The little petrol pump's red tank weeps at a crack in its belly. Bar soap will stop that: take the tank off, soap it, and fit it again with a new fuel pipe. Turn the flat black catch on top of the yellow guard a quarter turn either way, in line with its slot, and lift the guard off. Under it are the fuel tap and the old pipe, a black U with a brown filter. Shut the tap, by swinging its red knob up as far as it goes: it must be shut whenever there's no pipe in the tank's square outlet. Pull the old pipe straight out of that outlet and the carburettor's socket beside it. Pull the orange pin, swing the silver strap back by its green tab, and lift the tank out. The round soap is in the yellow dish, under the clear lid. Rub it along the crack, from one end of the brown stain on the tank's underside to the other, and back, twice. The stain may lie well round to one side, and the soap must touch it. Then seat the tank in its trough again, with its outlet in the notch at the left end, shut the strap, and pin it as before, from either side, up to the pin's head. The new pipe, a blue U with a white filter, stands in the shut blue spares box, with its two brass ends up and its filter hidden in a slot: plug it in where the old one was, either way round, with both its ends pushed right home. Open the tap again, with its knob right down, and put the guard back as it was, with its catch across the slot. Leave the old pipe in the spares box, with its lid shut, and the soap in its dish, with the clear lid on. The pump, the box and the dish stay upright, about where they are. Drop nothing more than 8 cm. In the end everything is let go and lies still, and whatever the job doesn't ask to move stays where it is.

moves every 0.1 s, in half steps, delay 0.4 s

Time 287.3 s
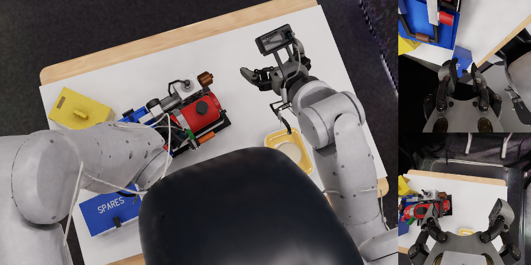C579 R533760346462560570589503546121e583752233 L469784279496600494574499432027e447647266

L490508476499538506500
L488506477500538508500
L488506479500538508500e502506502
L488506477500538508500e491508504
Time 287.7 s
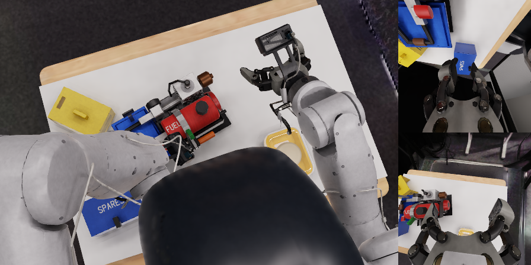C579 R533760346462560570589503546121e583752233 L467785275491599495552501414027e450646266

L493508474501538506500
L493508474501538506500
L488506475502538509500e505510505
L488506479502538509500e495514505
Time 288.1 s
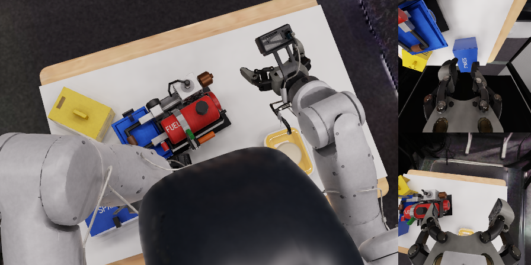C579 R533760346462560570589503546121e583752233 L464786271484599500526504403027e454646266

L493508472501536506500
L491508474500538508500
L487508473500538510500e507518507
L486506479502538509500e494522509
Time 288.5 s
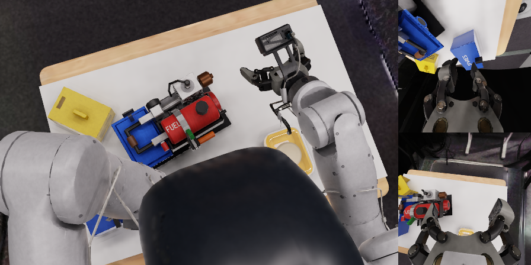C579 R533760346462560570589503546121e583752233 L461787268479598507498507400027e456648267

L493508472501536506500
L489508471500536508500
L489508473500538508500e513526508
L486508475502538511500e502530511
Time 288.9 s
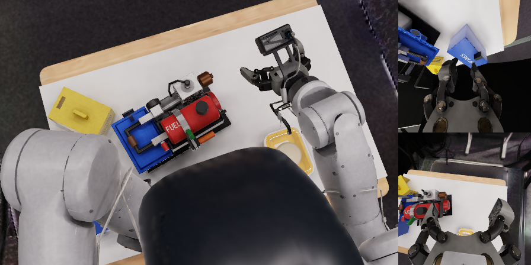C579 R533760346462560570589503546121e583752233 L459788264476596515470507405027e459650268

L489508471500536508500
L489508471500538508500
L486508475500538508500e519534506
L486508475500536508500e502536509
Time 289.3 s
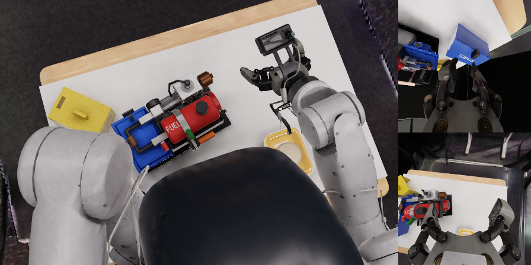C579 R533760346462560570589503546121e583752233 L457789260476594524445507417027e463654269

L488508475501526506500
L492506478499522506500
L493506482499522506500e493526507
L493504484501524506500e480530508
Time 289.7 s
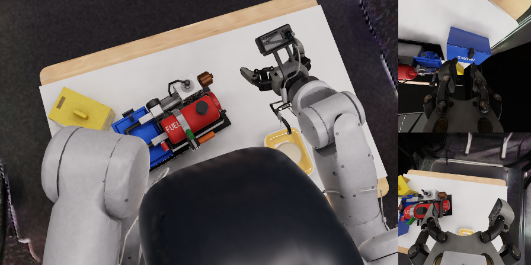C579 R533760346462560570589503546121e583752233 L455790256478592532424505436027e467660270

L492506480499520504500
L495506483499516504500
L498504491500508502500e485514505
L501502494e475506505
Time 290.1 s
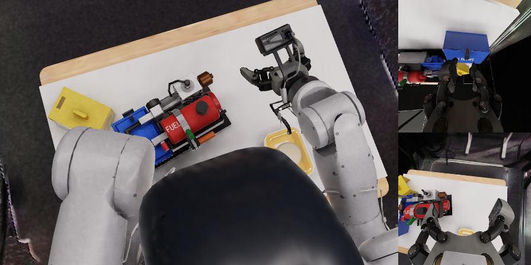C579 R533760346462560570589503546121e583752233 L453791254480591537413502450027e468665271

L499502496
L503502496
L503502496
hold
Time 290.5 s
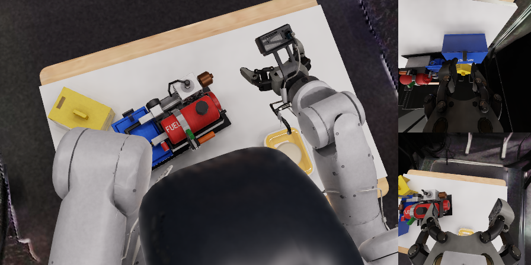C579 R533760346462560570589503546121e583752233 L452791252482590539409500458027e467669272

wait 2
L493522513
L487542528
L484548532e452534507
L487546524e440538507
L492528511500498500472
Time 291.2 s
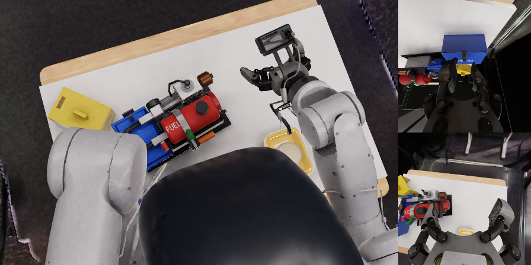C579 R533760346462560570589503546121e583752233 L452792252482590539409500458027e464670272

L498510502500500500472
L500502498498502500484
L500502498498500500488
L500502498500500500488
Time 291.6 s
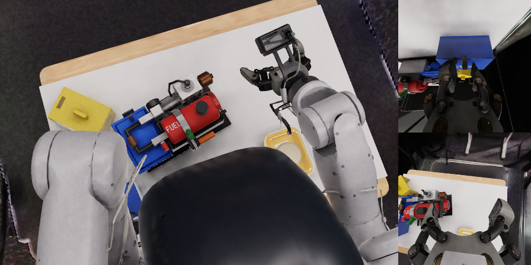C579 R533760346462560570589503546121e583752233 L450800257482590539409500458022e458675273

L498502498500500500488
R509516483493502497495 L498492500485500493490
R516530468483502493495 L498480502470500486490
R523542455476502489500 L496472509468500486490e432408485
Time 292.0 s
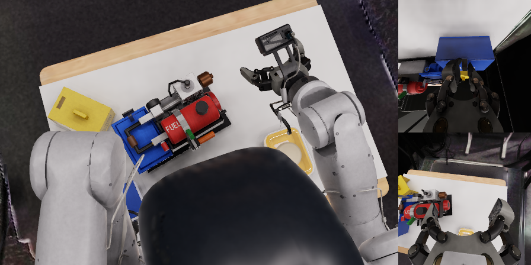C579 R533760346462560570589503546121e583752233 L450801257482590539409500459012e457675273

R525544452476504487500 L495470515474500487490e431420479
R521536463481504490500 L497478516482496488490
R520536461479502490500 L495480517481498490490
R523542453476502489500e525494499 L494478519478500490490
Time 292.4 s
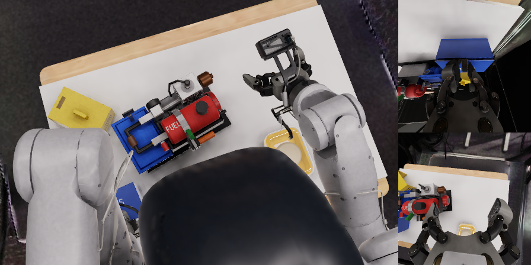C579 R535765341465567565589504545117e583752232 L450799256488596525409499459012e453667272

R520536461481502490500e531494500 L494482519481500490490
R520538459481502490500 L492482521481500490490
R523544451476504487500 L490480519478500490490
R520538459479502490500 L490484519481500492490
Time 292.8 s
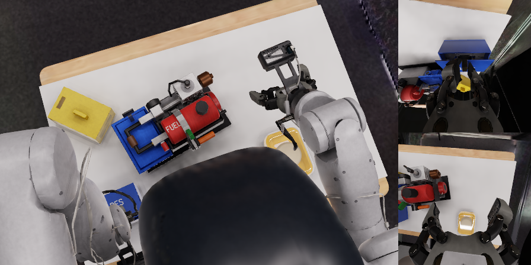C579 R540773333472579554591504541117e585752230 L450795257496600507409499459012e444655269

R518538461479502490500e541490512 L490484521481500492490
R523546451474504489500e611464549 L490484521478500490490
R525540462480500488500 L490486521481498490490
R537538466483498483500 L490488522481498492490
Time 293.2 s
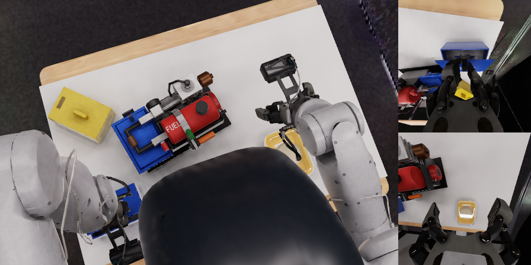C579 R544781324479588542592504539117e590750231 L449792259504599490409500459012e442650266

R527544454476502487500e588446563 L490488519476500489490
R529538463480500486500e569452556 L491490517479500490490
R535536468483500485500 L488492518479500490490
R528542457476502485500 L488490518476500489490
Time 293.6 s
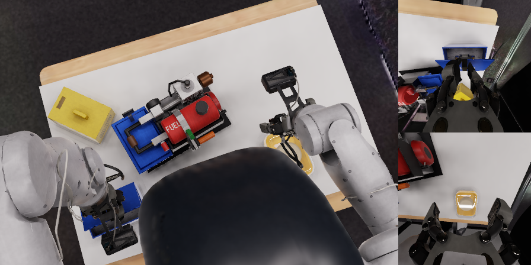C579 R548789316485595529593504536117e603745237 L448789262511596475409500459012e440650266

R523538462480502488500e529468540 L490494519481500492490
R526532472484500489500 L488494520477500492490
R522530470483500491500 L488492520472500489490
R516522479489502494500 L491500517481500492490
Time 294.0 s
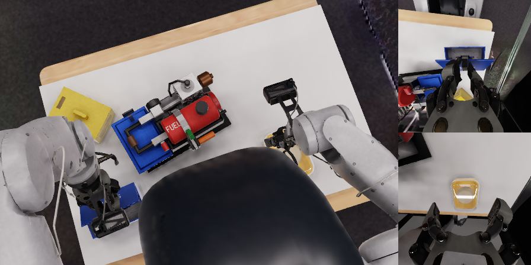C579 R552797307493599513594503533117e615738246 L447786265519589458409500459012e438655267

R507508493 L488500518479498490490
Re515476527 L488494520470500486490
Re515476527 L491500517481500492517
R509500506 L497506506496500499517
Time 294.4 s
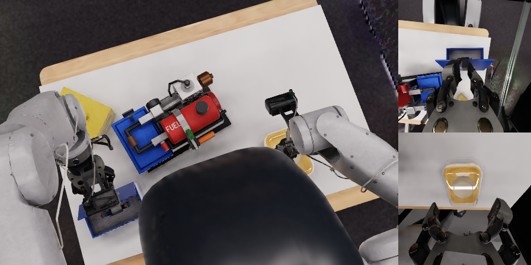C579 R556803300499600501595501533117e619733252 L445785268525579444409500459012e436664269

R504500503 L500500498500500500513
hold
hold
hold
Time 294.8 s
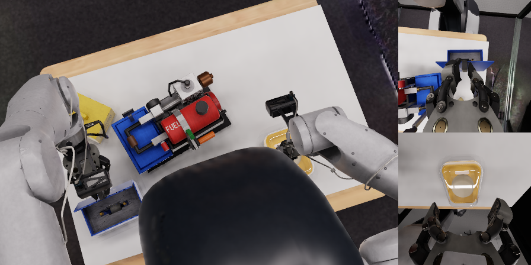C579 R556804299500600500595500532117e620731255 L444784271530569434409500459014e435675270

hold
L498490500511500506500
L498484500521500510500
L500476498521500510500
Re510480524 L502484498511500504500
Re513474529 L502486498509500504500
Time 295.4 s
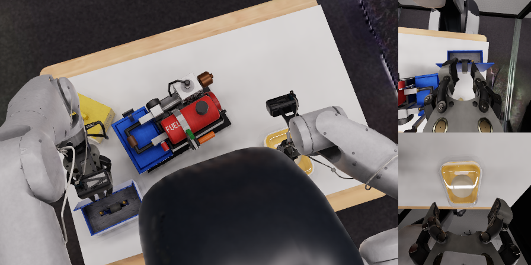C579 R557804299500600500595500532117e621730255 L444784271529570435409500459027e435674270

R507498505 L502488498515500507500
R503498505 L502484498517500507500
L502482498515500507500
Re505486515 L502486498511500504500
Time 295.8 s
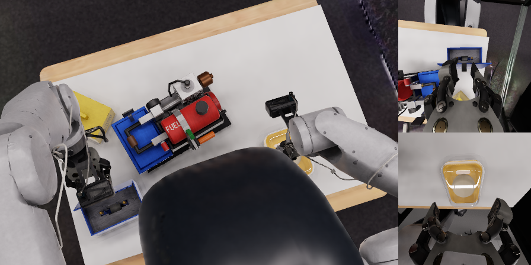C579 R556804299499600499595501532117e622729257 L444781271525579444409499459027e436662269

Re505486515 L502492498
R504500503
hold
hold
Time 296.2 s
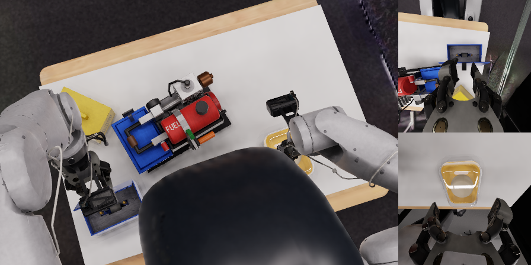C579 R557804299500600500595500532117e623727259 L444779271521586453409499459027e437654267

hold
hold
R492526499 L503500496515500507500
R486554497500498500500 L503500493530502514500
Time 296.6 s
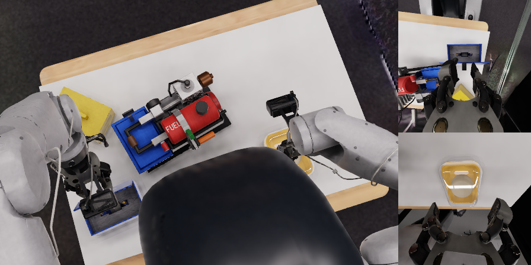C579 R557804299500600500595500532117e623726260 L444778270521586454409500459027e437651266

R487562492 L507496485532502516500
R493556493 L509498483532502514500
R497532493498498500466 L510504479532502514500
R499512496498500500466 L511508474534500516500
R498502498500500500477 L512512470534500516500
R500500498500500500486e504492511 L512514468532502514500
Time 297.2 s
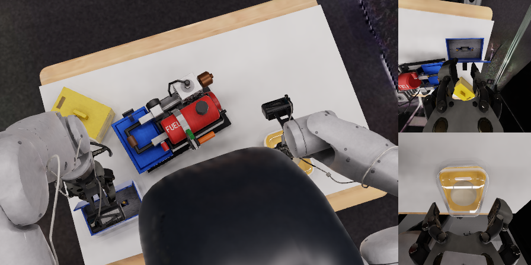C579 R555813300500600501595500533117e620729259 L444779270512596473409500459027e440643263

R500500500500500500486e504490513 L512524468530502514500
R500500498498498500486 L513532464528500513500
R498486498 L509546471515500509500
R498472498 L505556483
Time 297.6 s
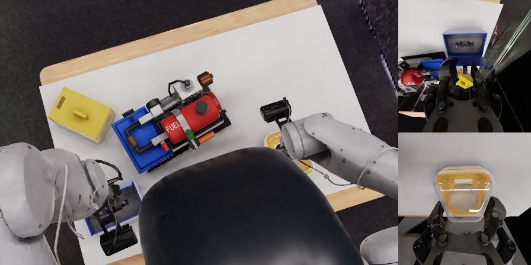C579 R555816299500600500595500533098e619730259 L446781267500600500409500459027e443639261

R498462502 L493532517
R500458502 L481506537
R499474504 L474494552
R499490504 L471496556
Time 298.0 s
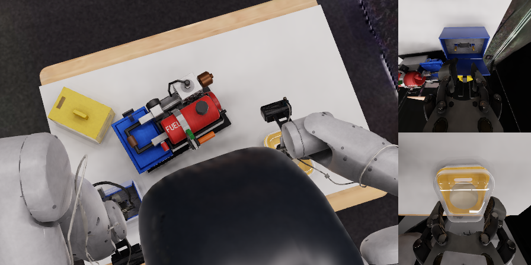C579 R555814299501600499594500533098e620729261 L447788263492598517409500459027e446646265

R498496500 L481498535
Re504488509 L493510503494500497540
Re506488511 L504520480487502495540
L506522479485500495540
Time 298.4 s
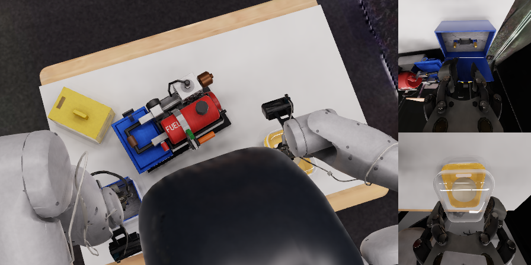C579 R555809299500600499594500533098e621726262 L445790270493599516409500459027e445649266

L502512488491500496525e489510502
L502510490494500497514
L503512486492500499505
L503514484490500498500
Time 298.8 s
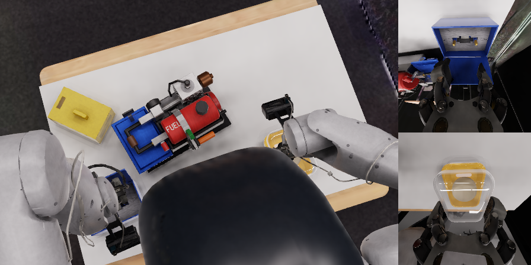C579 R555809299500600499594500533098e622725263 L444792270495599511409500459064e444649267

L502512488493500497500
L502512488493500497500
L502512488492500499500
Re504490509 L501508492
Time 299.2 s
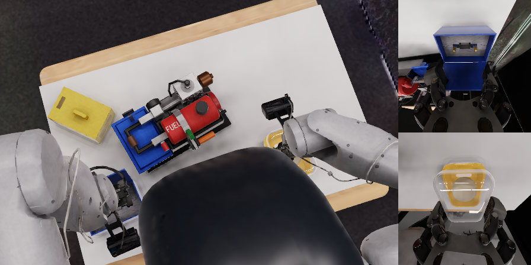C579 R555808299500600499594500533098e622725263 L445794268498600505409500459083e443651267

Re504490509 L499504494
R504500503 L499502496
L499502496
L499502496
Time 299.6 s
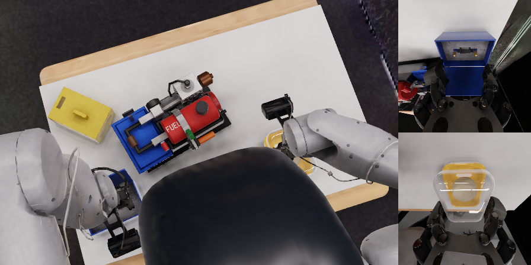C579 R555808299500600499594500533098e622725264 L446796267500600501409500459083e442653268

L499502496
hold
hold
hold
hold
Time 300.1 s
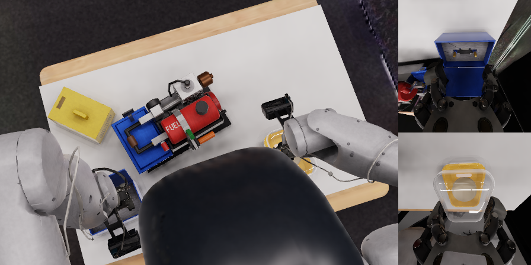C579 R555808299500600499594500533098e622724265 L446796266499600501409500459083e442654268

L500528500
L498554498
L501562496
L500558498
L502538500
L500522500
L502508502500500498460
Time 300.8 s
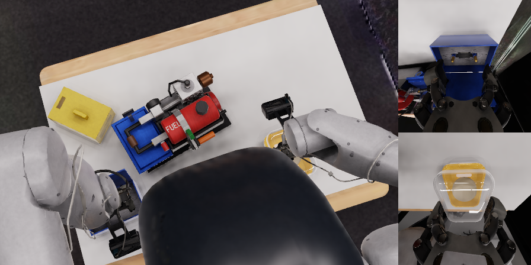C579 R555808299500600499594500533098e622724265 L446803266499600500409499459083e442660269

L501504504500500498460
L499500504500500500460
L499500504502500500460
L500500502502500500460
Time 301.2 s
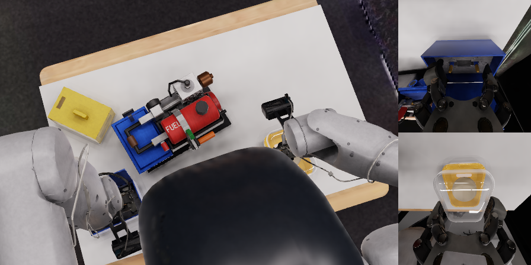C579 R555808299500600499594500533098e622724265 L446809265499600500409499459078e442667271

R505500529500488500490 L500472502
R509498561500478500490 L499444504
R507496558502484500490 L501448506
R505496558502484500490 L505452507500496498490
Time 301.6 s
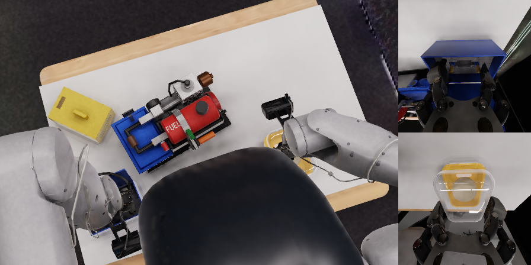C579 R555808299500600499594500533098e622724265 L446810265500600500409499459071e442666271

R506498564500478500490e487488536 L509446506499492494490
R510496577502476500490e484484542 L508440510501492494490
R507494552504486499490 L506462509503496496490
R507498552502486498490 L515478507501490492490
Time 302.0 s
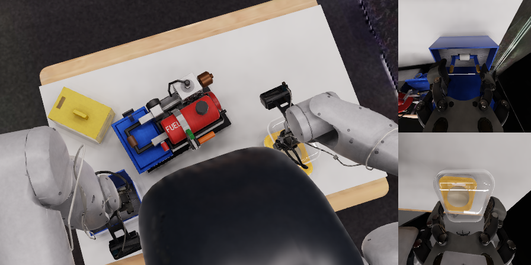C579 R557808308500600499589500545098e621723268 L446801265500600499409499459071e442659269

R505504560500478500490 L524484504501482486490
R510502579502476500490 L527482509499478484490
R503500547502486500490 L517488507500486490490
R504514543502488500490 L517492509502486490490
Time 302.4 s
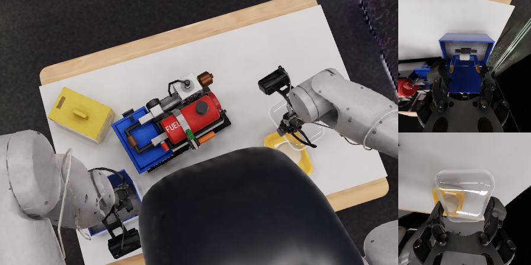C579 R559808319500600499582500557098e618721274 L447793266503600499411502455071e440650266

R505532552500480500490e468500531 L523490508500482488490
R508538565500480498490e458500537 L527488507499478486490
R502550545500488498490 L533488510499474482490
R498564524 L537486511500470478490
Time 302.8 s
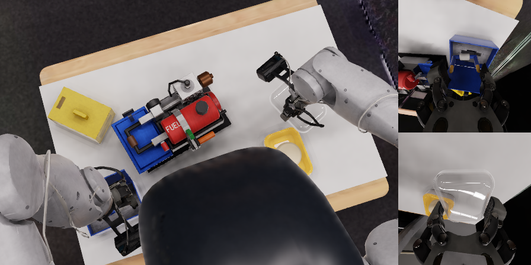C579 R560810330500600500573500569098e614722279 L451791266511599499417509444071e435649264

R497546504 L523490506501482486490
R498522498 L526492505499482486490
R498510502 L535492507498472479490
R498508500500498500519 L539494509498466477490
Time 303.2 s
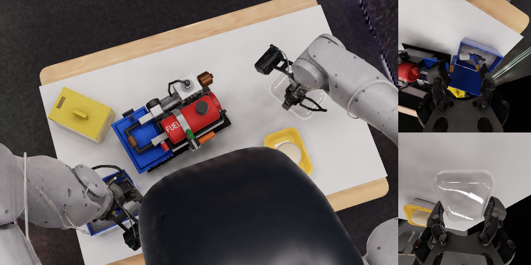C579 R562819340500600500565500576098e607723283 L456789267522597501429517431071e430649262

R496504499500498500519 L539498507498468477490
R498502500500498500515 L540504505499468475490
L538512505496468477490
R498470500502496500500 L537516507496468477490e474546499
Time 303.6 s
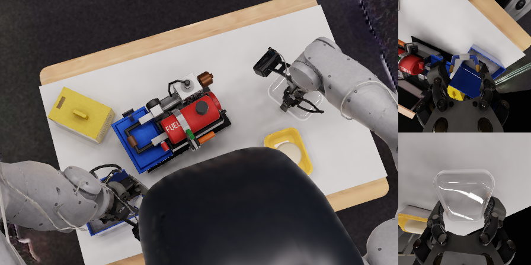C579 R562823340500600500565500576098e604725284 L461787268532595504442523422071e424650260

R498440500504494501500 L537518509498468477490
R497450504 L522512502498482487490
R495464505508484500500 L524512502499480486490
R492470499513470498500 L533514510500472480490
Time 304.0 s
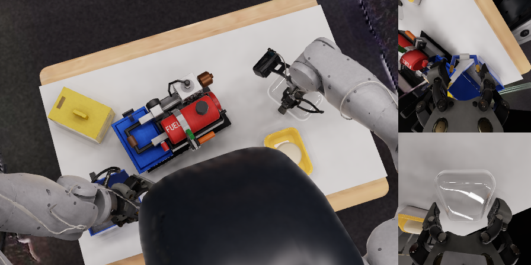C579 R561823340500600499564500577115e604725284 L469788269546588512469529409071e416657258

R491472496516464499460 L536522505496468477490
R491478496516464499460 L537520507496468477490
R491482492515462497460 L537520507496466477490
R491484492515462497460 L537520507496466477490
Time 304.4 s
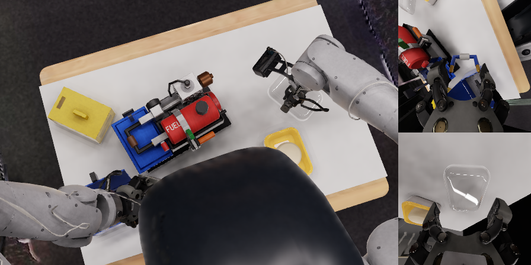C579 R561815340500600504557497582115e609722283 L475791270554582520489531405071e412666257

R491482492516464499460 L537522507496468477490
R491482492516464499464 L535520507498468477490
R492482490514464499480 L535520507498468477490
R491482492514464499492 L536522505496468477490
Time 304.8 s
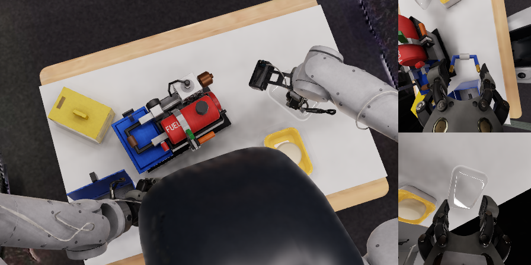C579 R559810339499599515533486593066e614718281 L482795272561573532516528405071e407679254

R493482493514464499500 L535522507496466477490
R493484493514464499500 L533522506496466479490
R491484492514464499500 L536522505496468479490
R492482490514464499500 L535520507498468477490
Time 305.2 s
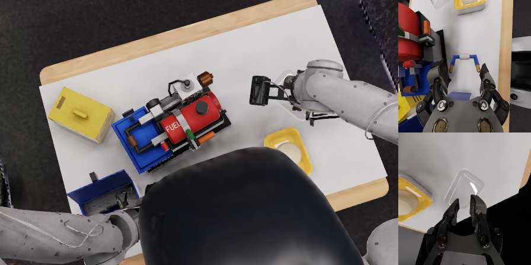C579 R556807338494596526508475596024e619715279 L490799273563563545541522411071e405693250

R491482492516464499500 L535522507498466477490
R493482493517464497500 L534526504496466477490
R492482490515464497500 L526544503497476483490
R491482492514466499500 L516558503498484489490
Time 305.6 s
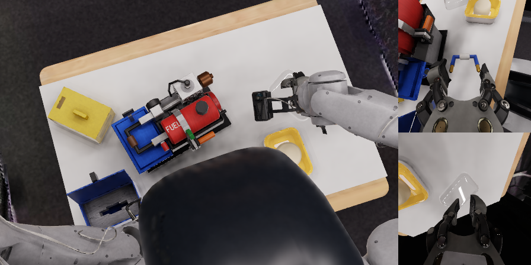C579 R555804338488594533486466593024e623712277 L496803274561556556560513421071e406707244

R494488497508480500500 L506540503499492496490
R500496498502494498500 L502520500
R498496502 L499510504
R498496502 L499506504500498500514
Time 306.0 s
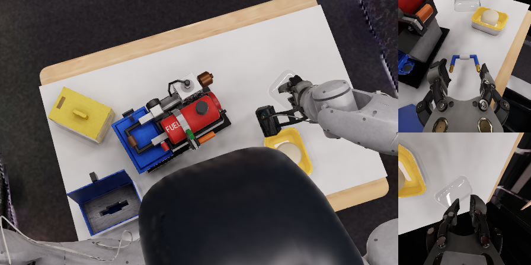C579 R552800336478589539459455579024e626707275 L503810275556548568577501437071e412722236

R498496502 L499502504500498500514
R498498502 L499498504500500500513
hold
L497500504
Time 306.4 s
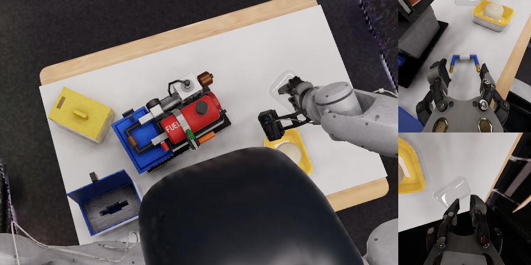C579 R552799336476589540455454576024e628706274 L503815275555547569579499438071e415726234

hold
hold
L496482501
L494468499
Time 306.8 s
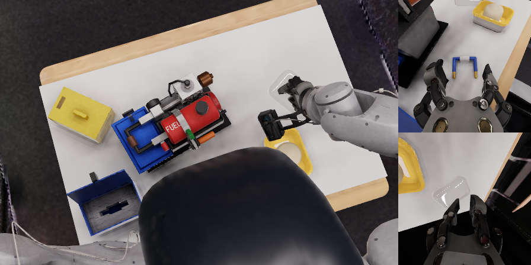C579 R552799336476588540455453576024e628706274 L504815275555547569579499438084e414726234

L494464499
L494480499
L494484499
L494484499
L496482501
L496484501
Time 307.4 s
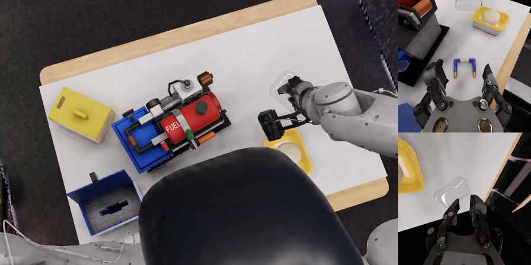C579 R552799336476588540455453576024e627706274 L503810275555547569579499438084e412724234

L496484501
L496486501
L496486501
L496490501
